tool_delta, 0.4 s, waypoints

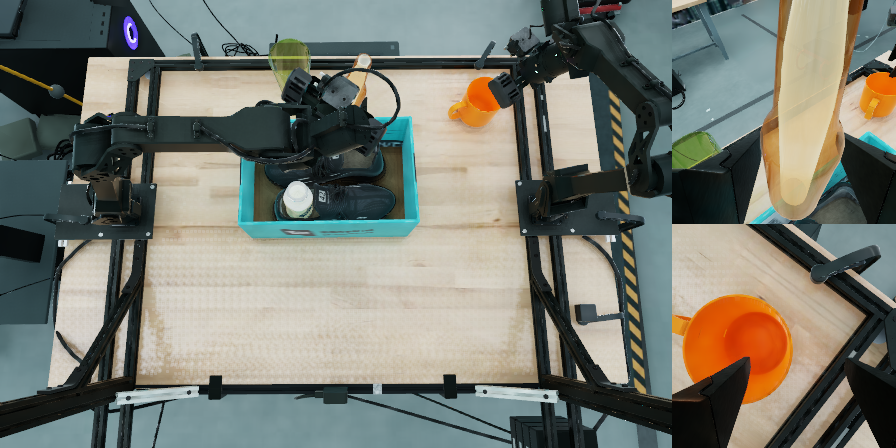R 369 870 508, -21 94 25, 80 2 60, 66. L 21 713 394, 40 49 77, 83 16 -53, 52. Camera 981, 0 98 22, 100 0 0

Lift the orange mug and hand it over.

R500500500500500500501 L499543484496510482459
